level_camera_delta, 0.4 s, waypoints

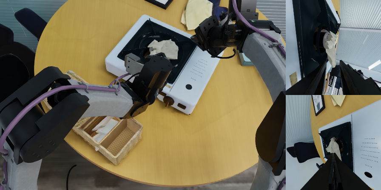R 195 566 527, -42 71 57, 55 70 -46, 0. L 93 613 472, 30 35 89, 5 -94 35, 30. Camera 749, 5 87 49, 100 -6 0

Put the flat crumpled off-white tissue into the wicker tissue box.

R500500500500500500500 L496515503500497504500
